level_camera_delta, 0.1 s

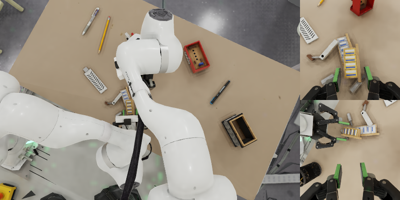R -27 1017 188, -16 90 -42, -27 36 89, 35. L -85 1149 93, -5 64 77, 100 -4 9, 45. Camera 1181, 0 99 13, 100 0 0

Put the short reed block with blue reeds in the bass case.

R500500500500500500501 L500505506500500500499
